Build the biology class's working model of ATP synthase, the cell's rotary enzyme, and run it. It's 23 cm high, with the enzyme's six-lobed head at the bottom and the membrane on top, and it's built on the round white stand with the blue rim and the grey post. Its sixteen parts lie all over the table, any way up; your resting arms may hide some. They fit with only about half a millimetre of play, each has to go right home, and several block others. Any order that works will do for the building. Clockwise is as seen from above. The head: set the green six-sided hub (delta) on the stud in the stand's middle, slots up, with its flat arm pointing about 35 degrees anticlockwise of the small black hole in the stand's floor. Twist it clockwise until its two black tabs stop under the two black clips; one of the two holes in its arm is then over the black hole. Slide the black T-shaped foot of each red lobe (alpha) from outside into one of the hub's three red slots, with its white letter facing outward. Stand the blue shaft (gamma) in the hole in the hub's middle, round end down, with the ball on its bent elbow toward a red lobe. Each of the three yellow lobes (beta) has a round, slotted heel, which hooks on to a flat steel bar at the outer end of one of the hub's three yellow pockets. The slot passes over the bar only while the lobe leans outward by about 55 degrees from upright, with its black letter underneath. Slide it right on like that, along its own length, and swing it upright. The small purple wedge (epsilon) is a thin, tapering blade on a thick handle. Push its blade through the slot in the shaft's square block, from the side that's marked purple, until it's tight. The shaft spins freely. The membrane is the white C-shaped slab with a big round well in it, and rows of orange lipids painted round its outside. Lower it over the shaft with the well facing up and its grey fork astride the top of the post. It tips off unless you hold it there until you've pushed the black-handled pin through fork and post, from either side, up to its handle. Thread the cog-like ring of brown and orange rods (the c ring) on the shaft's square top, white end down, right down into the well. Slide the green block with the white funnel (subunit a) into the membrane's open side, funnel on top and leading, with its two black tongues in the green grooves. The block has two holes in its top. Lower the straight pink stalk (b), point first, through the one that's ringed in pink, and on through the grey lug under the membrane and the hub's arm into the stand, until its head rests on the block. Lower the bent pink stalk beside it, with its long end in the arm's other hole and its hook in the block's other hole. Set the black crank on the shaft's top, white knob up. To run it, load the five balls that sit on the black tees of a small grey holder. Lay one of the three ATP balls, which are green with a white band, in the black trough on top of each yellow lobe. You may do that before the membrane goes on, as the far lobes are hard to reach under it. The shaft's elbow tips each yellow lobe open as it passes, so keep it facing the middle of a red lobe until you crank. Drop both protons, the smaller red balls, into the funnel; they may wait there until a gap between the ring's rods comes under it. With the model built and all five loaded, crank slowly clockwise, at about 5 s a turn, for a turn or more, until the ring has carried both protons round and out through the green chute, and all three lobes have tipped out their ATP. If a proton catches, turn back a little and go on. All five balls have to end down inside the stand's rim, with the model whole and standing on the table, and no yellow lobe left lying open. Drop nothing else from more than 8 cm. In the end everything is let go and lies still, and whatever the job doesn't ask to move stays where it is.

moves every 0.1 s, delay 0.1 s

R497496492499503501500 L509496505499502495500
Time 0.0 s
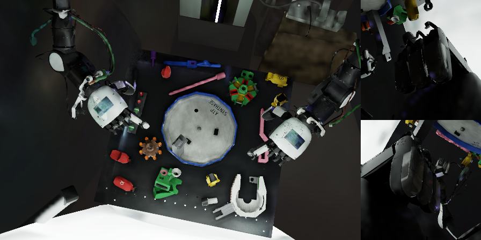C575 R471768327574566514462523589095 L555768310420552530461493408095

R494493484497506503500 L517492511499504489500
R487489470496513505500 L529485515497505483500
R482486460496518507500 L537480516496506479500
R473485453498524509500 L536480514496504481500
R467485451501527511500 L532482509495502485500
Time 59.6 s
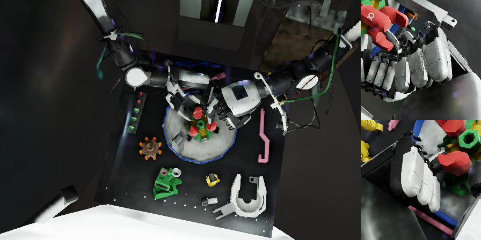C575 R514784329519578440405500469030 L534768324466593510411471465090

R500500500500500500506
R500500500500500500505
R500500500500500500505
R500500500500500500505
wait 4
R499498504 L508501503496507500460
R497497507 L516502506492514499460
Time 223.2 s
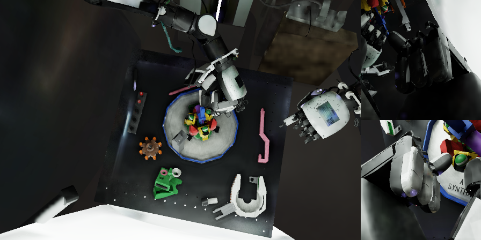C575 R524769330466589469430498571018 L570739320437558552434496425030

R515521542526502494500 L471485509536492515500
R517525551530502494500 L472483507536492515500
R514520558532501495500 L473480502535492515500
R510514561532499497500 L474480499536492515500
R493506553528495502500 L477480493535491515500
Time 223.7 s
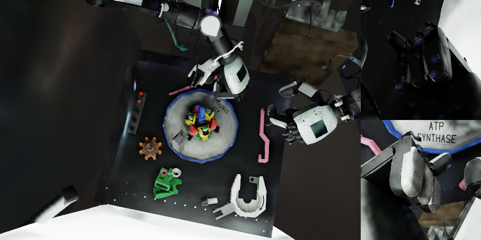C575 R528780352471595514432469567018 L558729323420504560442525422030

R478500543524492506500 L478481489536491514500
R460493518513491509500 L481482483536491514500
R448490498504490511500 L482483480536491514500
R440487481497490511500 L484487476536491514500
R436486474494490510500 L486490473536491514500
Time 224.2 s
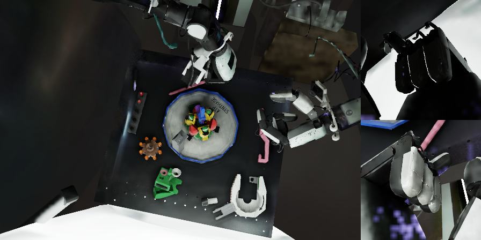C575 R512779364452582529428443540018 L549716315420446524443558442030

R434483470492492509500 L488494469537490513500
R433481471492495508500 L490498467536490513500
R432478472493498504500 L493503465536490513500
R432477474493499501500 L495508463536489513500
R432473477494508489500 L497515463536489513500
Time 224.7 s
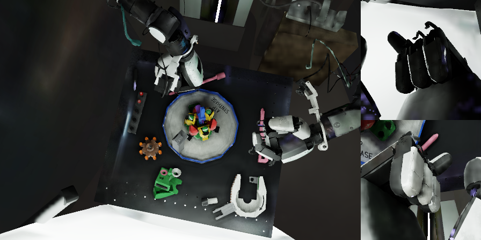C575 R485771351440579509427441533018 L547714297438430466434571475030

R434470481495515478500 L498519463536489513500
R445468484496524469500 L500526464536489513500
R454469488497528465500 L502530464536489513500
R463469489498528464500 L504537467536488513500
R467468490499528464500 L504541470536488513500
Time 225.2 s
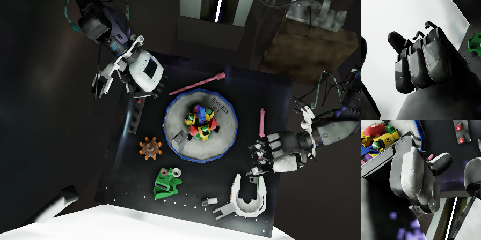C575 R468758344483597515419477554018 L549723280464453420421561500030

R461469490499529466500 L505547475536488513500
R455470491499529467500 L505550478536488513500
R453477495500525475500 L507555483536487513500
R455485499501520483500 L507557487535487513500
R472494501500510492500 L507560494535487513500
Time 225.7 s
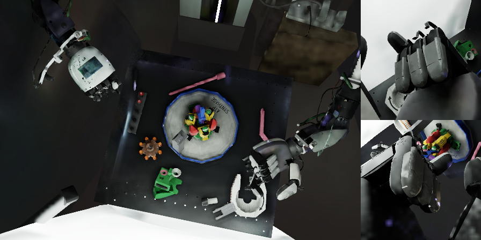C575 R451744340543590508450516585018 L555748267493514401405531511030

R487498501500504498500 L506562498535487513500
R498501502 L505562504535486513500
L505562509535486513500
L502549510526490510500
L501535509517493507500
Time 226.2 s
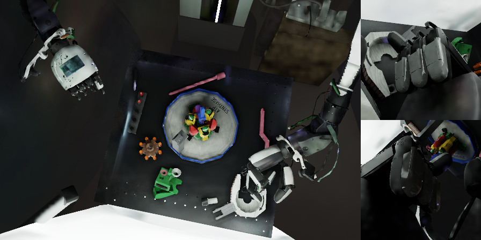C575 R447744340545589507454517587018 L559776268505567426400505497030

L499518505509497503500
L498508503503499501500
L499502501
L499502501
L500502501
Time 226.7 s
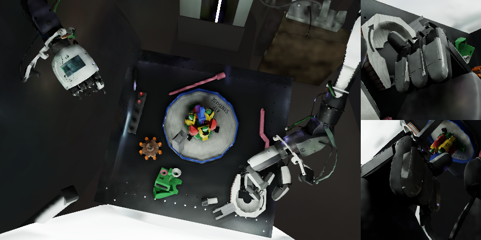C575 R447744340545589507454517587018 L559780269506572431400502494030

L499502501
hold
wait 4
L500507501501501500500
L500512502
L500512502
